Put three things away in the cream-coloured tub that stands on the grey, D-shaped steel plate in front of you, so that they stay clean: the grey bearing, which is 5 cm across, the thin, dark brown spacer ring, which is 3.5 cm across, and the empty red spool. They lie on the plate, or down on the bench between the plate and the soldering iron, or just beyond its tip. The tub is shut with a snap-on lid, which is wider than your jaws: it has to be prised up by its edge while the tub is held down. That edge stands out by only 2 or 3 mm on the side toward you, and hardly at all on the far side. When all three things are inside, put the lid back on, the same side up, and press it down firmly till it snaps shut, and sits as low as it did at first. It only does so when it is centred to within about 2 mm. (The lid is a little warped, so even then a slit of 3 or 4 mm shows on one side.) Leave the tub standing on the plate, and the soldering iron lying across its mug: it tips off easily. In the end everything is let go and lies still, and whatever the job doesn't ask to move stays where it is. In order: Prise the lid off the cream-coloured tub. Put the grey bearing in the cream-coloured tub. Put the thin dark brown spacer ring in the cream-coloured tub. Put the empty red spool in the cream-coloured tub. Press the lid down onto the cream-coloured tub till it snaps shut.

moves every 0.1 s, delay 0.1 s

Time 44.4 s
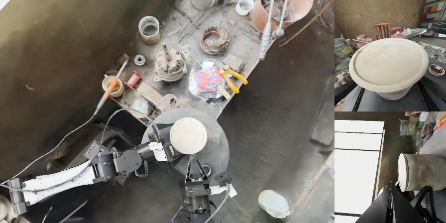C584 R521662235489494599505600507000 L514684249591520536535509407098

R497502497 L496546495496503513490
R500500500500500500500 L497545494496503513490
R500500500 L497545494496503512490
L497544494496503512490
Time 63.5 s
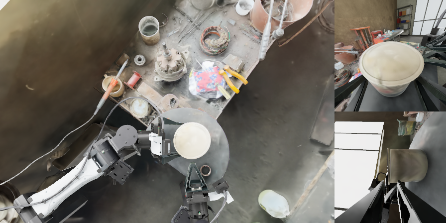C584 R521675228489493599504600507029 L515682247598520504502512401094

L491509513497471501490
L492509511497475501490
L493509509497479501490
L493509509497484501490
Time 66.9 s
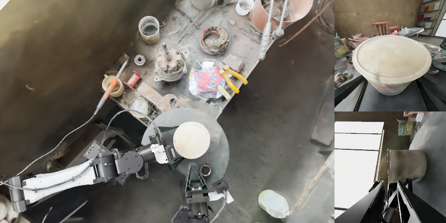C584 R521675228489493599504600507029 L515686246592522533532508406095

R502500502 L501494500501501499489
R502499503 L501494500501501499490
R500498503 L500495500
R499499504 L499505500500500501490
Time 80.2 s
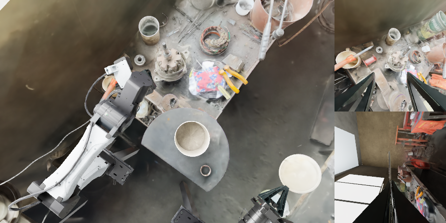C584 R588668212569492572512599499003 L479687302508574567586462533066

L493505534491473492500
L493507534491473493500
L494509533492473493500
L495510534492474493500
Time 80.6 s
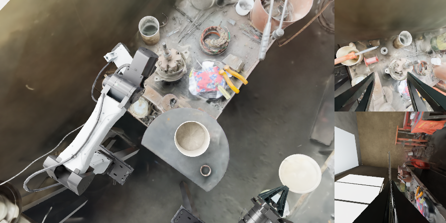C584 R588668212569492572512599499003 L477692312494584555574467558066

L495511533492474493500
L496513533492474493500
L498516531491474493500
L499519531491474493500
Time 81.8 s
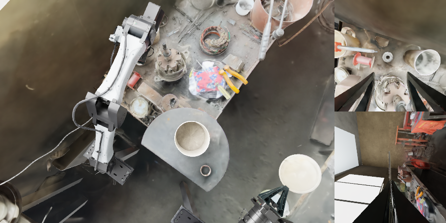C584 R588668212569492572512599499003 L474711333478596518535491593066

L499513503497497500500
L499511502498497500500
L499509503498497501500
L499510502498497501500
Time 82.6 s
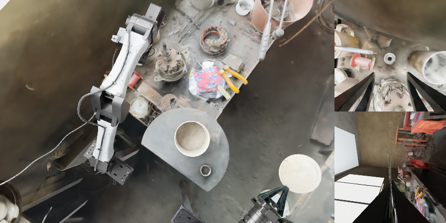C584 R588668212569492572512599499003 L474718333476596511534497594066

L498502502
L499502502
L499502502
L499502502
L499502501
hold
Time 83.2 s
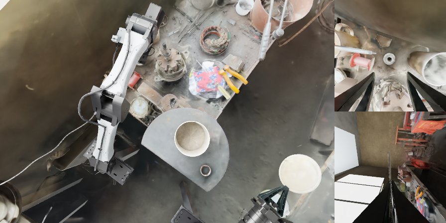C584 R588668212569492572512599499003 L474718333476596511532497595066

hold
hold
hold
L498513501498500501500
L497526503496500503500
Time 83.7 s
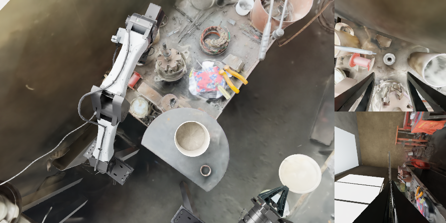C584 R588668212569492572512599499003 L473718333476596511531497595066

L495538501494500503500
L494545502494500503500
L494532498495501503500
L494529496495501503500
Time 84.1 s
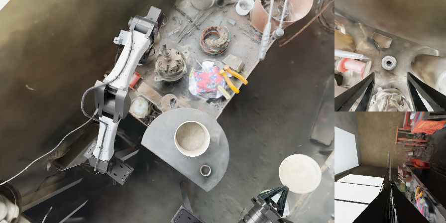C584 R588668212569492572512599499003 L473729335474596506530502595066

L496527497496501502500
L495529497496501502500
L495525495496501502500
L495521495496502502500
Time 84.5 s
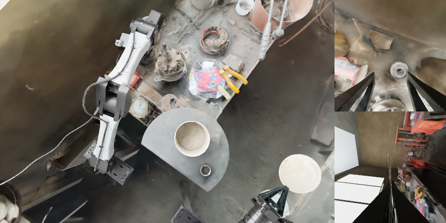C584 R588668212569492572512599499003 L472736335473596504530504595066

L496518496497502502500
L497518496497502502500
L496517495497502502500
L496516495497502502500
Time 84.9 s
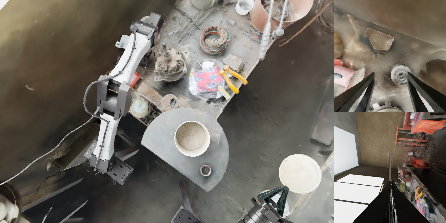C584 R588668212569492572512599499003 L472740335473596503529505595066

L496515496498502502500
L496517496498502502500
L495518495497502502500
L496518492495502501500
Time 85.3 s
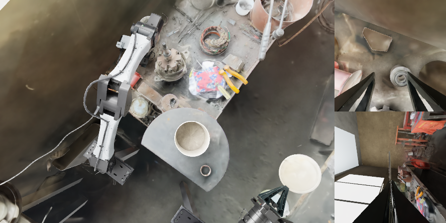C584 R588668212569492572512599499003 L471741336472596505530503595066

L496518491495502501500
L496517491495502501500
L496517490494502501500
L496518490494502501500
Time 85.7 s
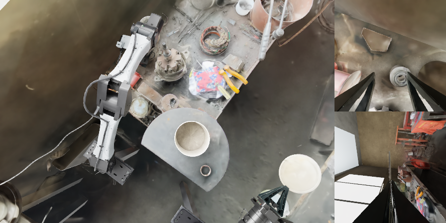C584 R588668212569492572512599499003 L471741336472596506530502596066

L496518490494502501500
L496517490494502501500
L496517490494502501500
L496518489493502501491
L496518487492502501491
L497518486491502501486
L497518484490501501489
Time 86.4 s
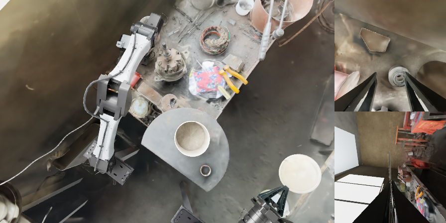C584 R588668212569492572512599499003 L472741337473596507530502595055

L497518483490501501484
L498519483489501501489
L499519483489501500485
L500519484489501500489
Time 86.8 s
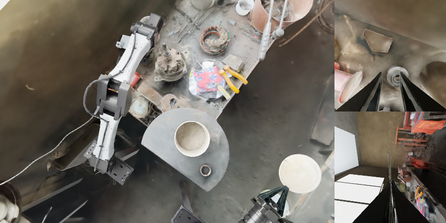C584 R588668212569492572512599499003 L471741336472596505530504595035

L500519485490501500495
L500519487491501500500
L500513490494501500500
L500506494496501500500
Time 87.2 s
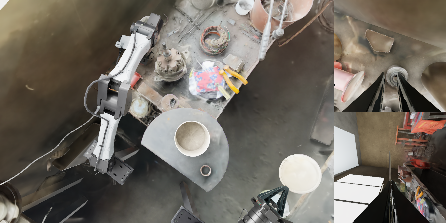C584 R588668212569492572512599499003 L471741335471596503530506595027

L500499497498501500500
L501493500500501500500
L502494501500501499540
L502494503501501499540
L502495503501501499519
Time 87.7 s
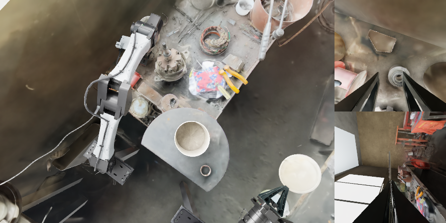C584 R588668212569492572512599499003 L470741334471596501530508595057

L502495503
L503495503
L502495503
L502496502
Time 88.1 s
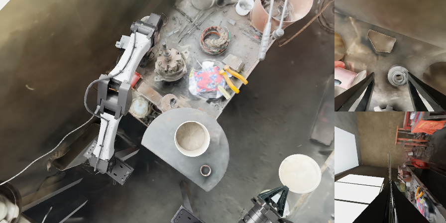C584 R588668212569492572512599499003 L470740334471596501530508595067

L502497501
L501497501
L501497501
L501498501
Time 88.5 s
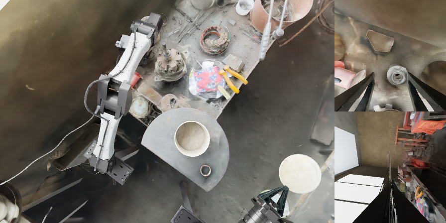C584 R588668212569492572512599499003 L471740335472596502531507595067

hold
hold
hold
hold
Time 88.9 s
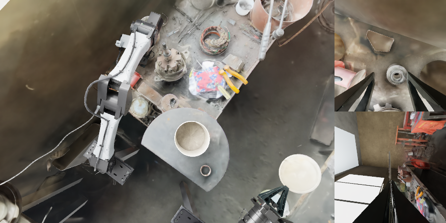C584 R588668212569492572512599499003 L471739335472596502531507595067

L503501501503501497500
L507501504505502494500
L508500502506502493500
L509491502508502491500
L506491501506502493500
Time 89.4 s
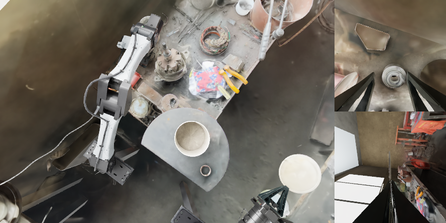C584 R588668212569492572512599499003 L473744337476597506532502595067

L502490500504501496500
L500490499503501498500
L499492500503500498500
L498493500503500498500
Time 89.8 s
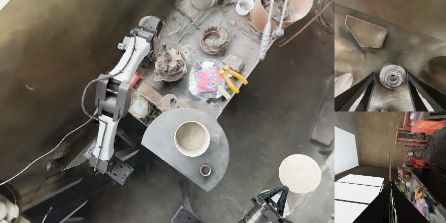C584 R588668212569492572512599499003 L474746337480598508533499594067

L498492501503500498500
L497493501
L497496501
L497497501
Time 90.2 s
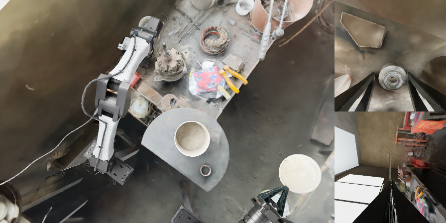C584 R588668212569492572512599499003 L474746337480598509534498594067

L497497500
L497497500
L496497500
L497497500
L497497500
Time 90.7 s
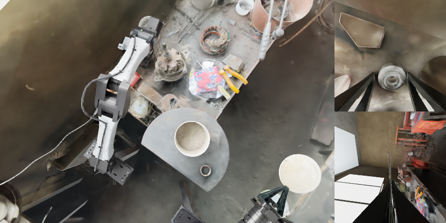C584 R588668212569492572512599499003 L474746337481598510534497594067

L497497499
L497498499
L497498499
L498498499
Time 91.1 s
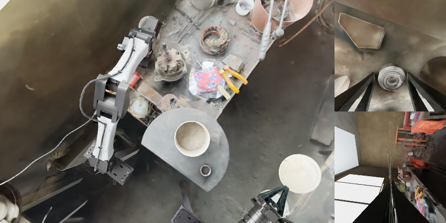C584 R588668212569492572512599499003 L474746337482598511534496594067

L498498499
L499498499
L499498500
L499498500
L500498500
L500498500
L500498500
L500498501501500501465
L500498501501500501465
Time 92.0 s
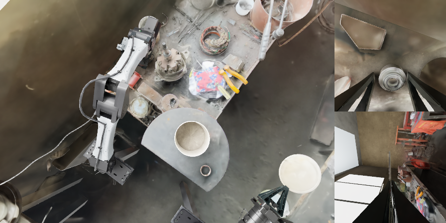C584 R588668212569492572512599499003 L473746337482598511533496594058

L500498501500500501484
L501498501500500500484
L501498501501500500484
L503487500
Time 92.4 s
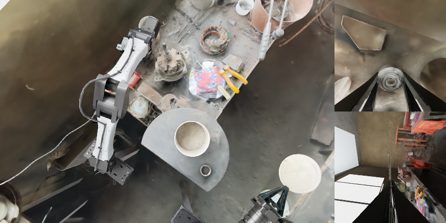C584 R588668212569492572512599499003 L473746337481598511533496594049

L504476498
L506461498
L509446504505500498490
L512434506508500497490
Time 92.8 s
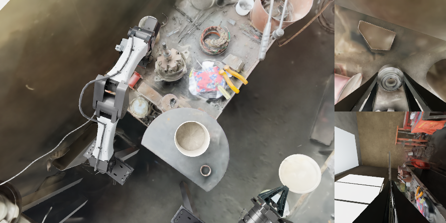C584 R588668212569492572512599499003 L472743334479598505533503594049

L514429505508500497490
L512425503511505497490
L510425503515510496490
L507425498516514497490
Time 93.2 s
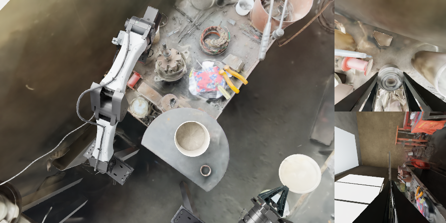C584 R588668212569492572512599499003 L474723333480598510535498594049

L506425494516517498490
L509437486512521500490
L512450479507524502490
L516464473503527504490
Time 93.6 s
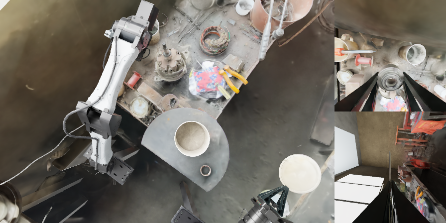C584 R588668212569492572512599499003 L475700331487595528548481586049

L519470472503528505490
L521473469503529505490
L522473468503529505490
L522473469504529504490
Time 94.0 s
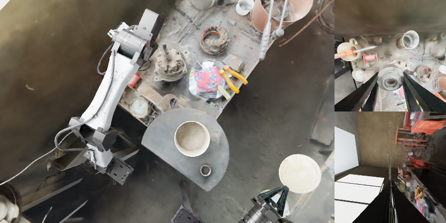C584 R588668212569492572512599499003 L480690322491594534570482569049

L521474469504529504490
L521475468504529504490
L522475467503529504490
L523477466503529504490
